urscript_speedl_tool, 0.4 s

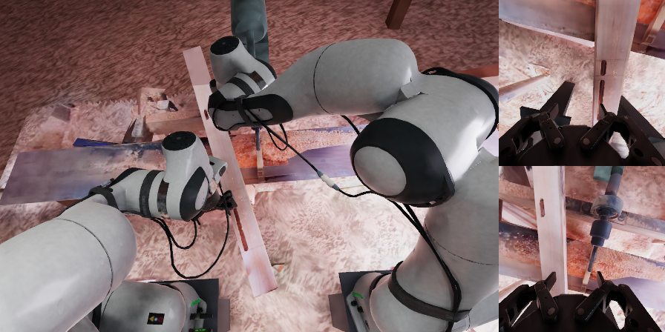R -91 767 534, 1 100 4, 95 -2 30, 89. L -174 795 229, 2 98 -18, 96 3 28, 90. Camera 910, -8 89 45, 100 9 0

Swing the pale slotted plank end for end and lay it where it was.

speedl(in_tool([0.084, -0.077, 0.008, 0.02, 0.00, 0.00]), a=5) # right
rq_move(0) # right
speedl(in_tool([-0.091, 0.076, 0.024, 0.00, -0.12, -0.01]), a=5) # left
rq_move(0) # left
